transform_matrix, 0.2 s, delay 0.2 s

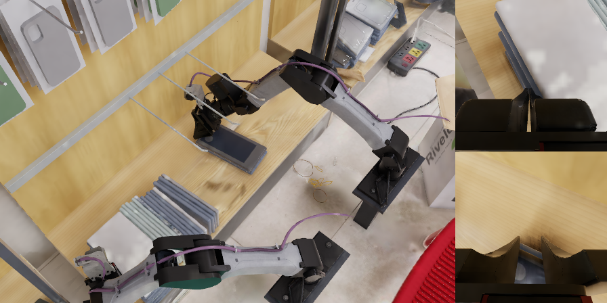R 551 16 33, 58 54 -61, 48 -83 -28, 33. L 383 500 64, 73 -49 -48, -45 -87 19, 0. Camera -104 596 1274, 36 -40 -84, -75 -67 0
right matrix: 0.657 0.479 0.582 0.551 0.127 -0.831 0.542 0.016 0.743 -0.282 -0.607 0.033; gripper: 0.033
left matrix: 0.506 -0.453 0.733 0.383 -0.077 -0.871 -0.485 0.500 0.859 0.189 -0.476 0.064; gripper: 0.000

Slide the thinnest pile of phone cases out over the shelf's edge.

right matrix: 0.750 0.459 0.476 0.481 0.176 -0.832 0.525 0.005 0.637 -0.310 -0.705 0.032; gripper: 0.032
left matrix: 0.506 -0.454 0.733 0.383 -0.078 -0.870 -0.486 0.500 0.859 0.189 -0.476 0.064
